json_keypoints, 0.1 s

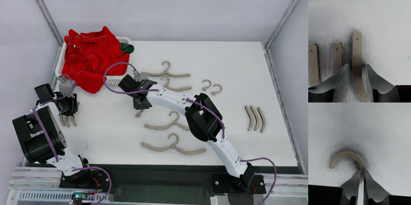R 338 96 20, 47 6 -88, 12 -99 -1, 8. L 322 419 21, 65 -14 -75, -20 -98 0, 25. Camera -156 15 947, 48 2 -87, 3 -100 -1
{"right": {"points": [281.4, 88.0, 125.6, 335.8, 109.6, 19.9, 339.2, 81.8, 19.7]}, "left": {"points": [243.5, 435.6, 110.3, 317.2, 397.4, 20.9, 326.3, 441.0, 20.9]}}

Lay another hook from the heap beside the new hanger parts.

{"right": {"points": [282.0, 87.8, 126.0, 339.5, 103.5, 21.4, 341.6, 83.6, 21.5]}, "left": {"points": [243.6, 435.7, 110.4, 317.4, 397.8, 21.0, 326.3, 440.3, 20.9]}}
